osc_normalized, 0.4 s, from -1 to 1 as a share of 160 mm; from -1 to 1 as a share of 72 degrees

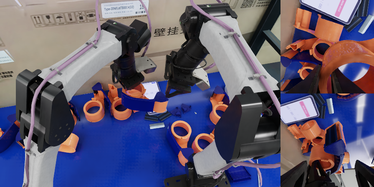R 246 -188 249, 9 35 -93, -97 24 0, 66. L 325 -79 181, 16 -8 -98, -91 -39 -12, 13. Camera -123 -21 733, 59 -13 -80, -21 -98 0

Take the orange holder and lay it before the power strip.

[0.032, 0.084, -0.149, 0.009, -0.019, -0.023, -0.46, -0.001, 0.001, -0.008, 0.002, 0.003, 0.002, 1.00]
